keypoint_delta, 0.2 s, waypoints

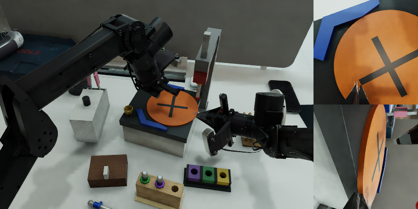R 125 502 470, -78 31 55, -26 -95 17, 0. L 0 463 516, 23 93 28, 77 1 -64, 0. Camera 606, 0 70 72, 100 0 0

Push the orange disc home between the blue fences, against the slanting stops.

R497494487502499502502499502 L500500500
